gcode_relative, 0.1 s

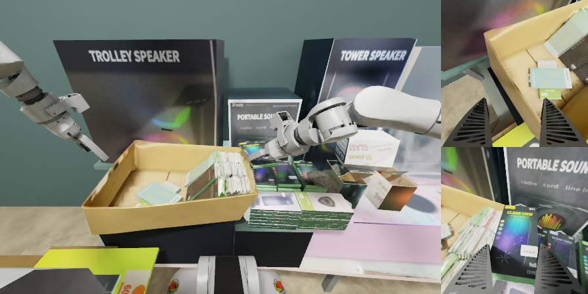R 344 -136 932, 66 25 -71, 34 -94 -1, 95. L 327 490 962, 30 -18 -93, -52 -86 0, 109. Base. Camera -238 24 1312, 87 0 -50, 0 -100 0

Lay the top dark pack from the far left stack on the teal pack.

T1 G91 G1 X-0.5 Y26.9 Z2.0 A0.1 B-0.4 C4.4 S88.3
T2 G91 G1 X0.0 Y0.0 Z0.0 A0.0 B0.0 C0.0 S110.1
